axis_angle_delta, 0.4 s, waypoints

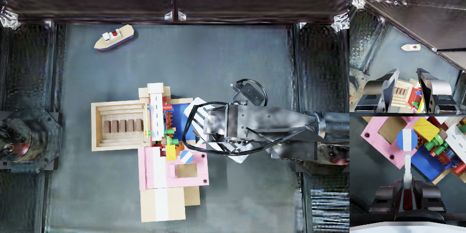R 16 -79 200, -4 2 -100, 69 73 -1, 13. L 196 361 395, 44 -24 -86, 39 -81 43, 32. Camera 0 1 699, 12 0 -99, 1 -100 0

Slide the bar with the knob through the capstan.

right position: 0.3 -0.3 0.3; rotation: -0.68 -0.73 0.03 2.2; gripper: 0.0
left position: 0.0 0.1 0.0; rotation: 0.68 -0.03 -0.73 0.8; gripper: 3.2
